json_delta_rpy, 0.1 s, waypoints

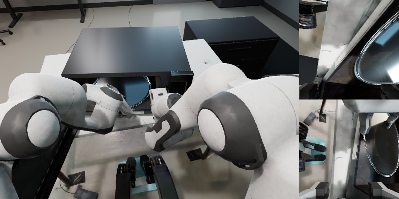R 557 -115 162, 55 17 -82, 82 6 57, 48. L 652 8 136, 34 -60 -73, 90 42 8, 78. Camera 11 -8 854, 67 -10 -74, -15 -99 0

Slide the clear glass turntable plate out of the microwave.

{"right": {"position": {"x": 20.9, "y": 3.7, "z": -14.8}, "rotation": {"roll": -0.7, "pitch": -1.9, "yaw": 2.9}, "grip": 0.64}, "left": {"position": {"x": 24.7, "y": -10.1, "z": -10.6}, "rotation": {"roll": -1.5, "pitch": -1.5, "yaw": 0.5}}}
